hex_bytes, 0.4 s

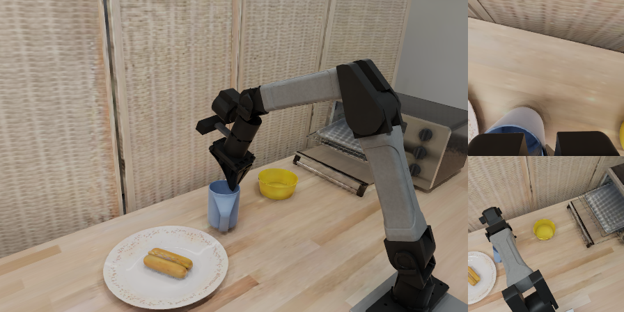R 17 460 803, -33 92 24, 60 1 80, 3. Camera 557, 2 42 91, 100 -4 0

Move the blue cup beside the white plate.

8038027F8800800800FFF
